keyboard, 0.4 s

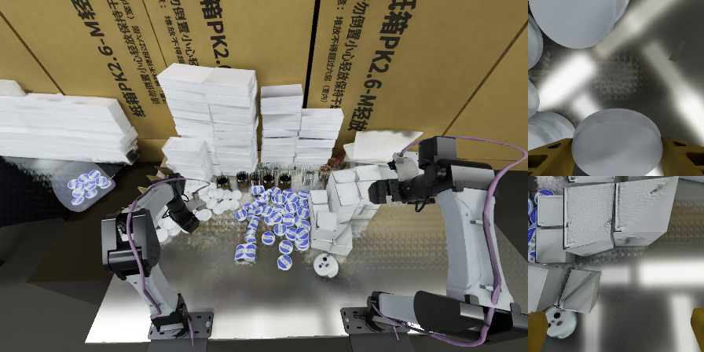R 362 519 372, -2 88 47, 100 1 2, 94. L -334 760 417, 0 100 -1, 80 -1 -59, 54. Camera 826, -2 75 66, 100 3 0

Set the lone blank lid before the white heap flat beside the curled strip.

L> d6 s4 x6
